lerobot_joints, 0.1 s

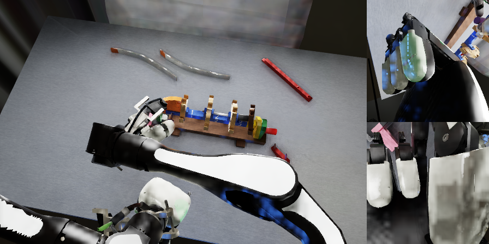R joints -15 -136 100 -27 -71 -115, 427 94 74, 29 -85 -43, -13 -48 87, 15, tips 39 93 67, 42 56 74, 24 77 -1, 40 74 -13, 55 71 -26. L joints 23 -64 10 63 77 -29, 173 62 95, -42 -21 -88, 90 -19 -38, 89, tips 14 -131 84, 17 -18 93, 15 -74 14, 32 -73 3, 49 -72 -7. Camera 152 16 750, 40 6 -92, 14 -99 0
{"right_j1.pos": -14.9, "right_j2.pos": -136.0, "right_j3.pos": 100.1, "right_j4.pos": -27.4, "right_j5.pos": -71.0, "right_j6.pos": -115.4, "right_grip.pos": 15, "right_thumb_x.pos": 38.8, "right_thumb_y.pos": 93.2, "right_thumb_z.pos": 66.7, "right_index_x.pos": 42.2, "right_index_y.pos": 56.0, "right_index_z.pos": 74.0, "right_middle_x.pos": 23.9, "right_middle_y.pos": 77.0, "right_middle_z.pos": -0.6, "right_ring_x.pos": 39.7, "right_ring_y.pos": 74.1, "right_ring_z.pos": -13.3, "right_little_x.pos": 54.9, "right_little_y.pos": 71.3, "right_little_z.pos": -26.0, "left_j1.pos": 23.0, "left_j2.pos": -63.8, "left_j3.pos": 10.0, "left_j4.pos": 63.0, "left_j5.pos": 77.1, "left_j6.pos": -28.5, "left_grip.pos": 95, "left_thumb_x.pos": 13.6, "left_thumb_y.pos": -131.1, "left_thumb_z.pos": 83.8, "left_index_x.pos": 17.3, "left_index_y.pos": -18.0, "left_index_z.pos": 93.4, "left_middle_x.pos": 15.5, "left_middle_y.pos": -73.6, "left_middle_z.pos": 13.5, "left_ring_x.pos": 32.0, "left_ring_y.pos": -73.4, "left_ring_z.pos": 2.7, "left_little_x.pos": 49.1, "left_little_y.pos": -72.4, "left_little_z.pos": -6.8}

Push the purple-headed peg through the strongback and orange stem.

{"right_j1.pos": -14.8, "right_j2.pos": -136.3, "right_j3.pos": 101.6, "right_j4.pos": -27.1, "right_j5.pos": -70.4, "right_j6.pos": -116.3, "right_grip.pos": 0, "right_thumb_x.pos": 38.9, "right_thumb_y.pos": 93.3, "right_thumb_z.pos": 66.7, "right_index_x.pos": 42.2, "right_index_y.pos": 55.9, "right_index_z.pos": 74.0, "right_middle_x.pos": 23.9, "right_middle_y.pos": 77.0, "right_middle_z.pos": -0.6, "right_ring_x.pos": 39.6, "right_ring_y.pos": 74.1, "right_ring_z.pos": -13.4, "right_little_x.pos": 54.8, "right_little_y.pos": 71.2, "right_little_z.pos": -26.0, "left_j1.pos": 23.0, "left_j2.pos": -63.8, "left_j3.pos": 10.0, "left_j4.pos": 63.0, "left_j5.pos": 77.1, "left_j6.pos": -28.5, "left_grip.pos": 100, "left_thumb_x.pos": 13.8, "left_thumb_y.pos": -130.4, "left_thumb_z.pos": 84.0, "left_index_x.pos": 17.3, "left_index_y.pos": -18.0, "left_index_z.pos": 93.4, "left_middle_x.pos": 15.5, "left_middle_y.pos": -73.6, "left_middle_z.pos": 13.5, "left_ring_x.pos": 32.0, "left_ring_y.pos": -73.4, "left_ring_z.pos": 2.8, "left_little_x.pos": 49.1, "left_little_y.pos": -72.4, "left_little_z.pos": -6.8}
